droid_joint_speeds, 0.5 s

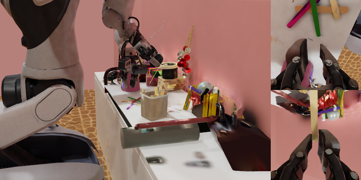R joints 27 -84 -54 -120 -37 -27 71, 403 -160 212, 60 -36 -72, 53 85 2, 9. L joints 2 -72 46 -93 8 -2 -34, 345 98 52, 3 -12 -99, -98 -18 -1, 21. Camera 49 -1295 466, 22 93 -29, 97 -23 0

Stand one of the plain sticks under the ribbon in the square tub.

[0.05, -0.20, -0.26, -0.19, -0.33, 0.28, 0.06, 0.96, 0.14, 0.17, -0.04, -0.08, 0.00, 0.26, 0.25, 0.83]
